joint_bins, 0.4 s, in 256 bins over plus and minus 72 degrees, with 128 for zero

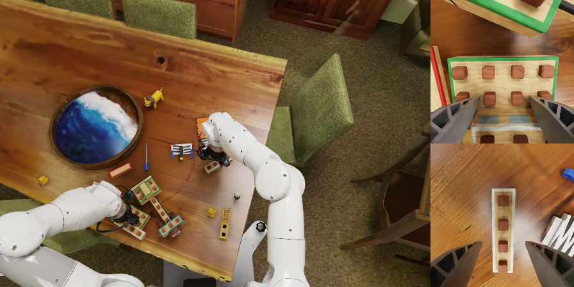R joints 10 -84 -44 -54 39 6 64, 523 -61 70, -1 0 -100, 88 47 0, 50. L joints -50 -43 89 -118 -111 35 2, 295 311 51, 1 -1 -100, -52 -85 1, 58. Camera 55 -39 1285, 41 -1 -91, -4 -100 -1

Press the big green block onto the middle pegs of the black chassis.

128 128 128 128 128 128 128 154 128 128 128 128 127 129 128 102
